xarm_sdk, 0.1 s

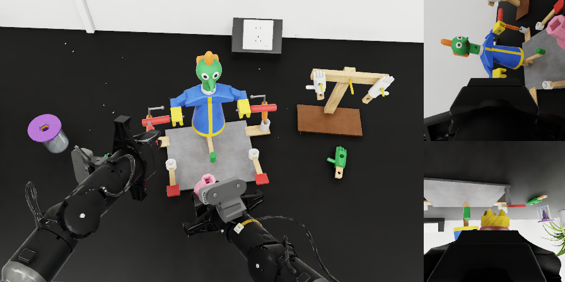R 401 -10 130, 74 40 -53, -42 90 10, 50. L 466 88 241, 81 -43 -40, -47 -6 -88, 13. Camera 135 -4 824, 49 -2 -87, -3 -100 1
right.set_servo_cartesian([401.4, -10.4, 129.6, 169.7, 57.1, -163.7])
right.set_gripper_position(491)
left.set_servo_cartesian([466.0, 87.7, 240.8, -114.6, -14.5, -111.5])
left.set_gripper_position(133)

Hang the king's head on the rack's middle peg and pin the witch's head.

right.set_servo_cartesian([417.3, -31.0, 136.7, 169.4, 56.0, -165.1])
right.set_gripper_position(67)
left.set_servo_cartesian([467.8, 77.1, 264.9, -106.6, -9.5, -110.8])
left.set_gripper_position(0)
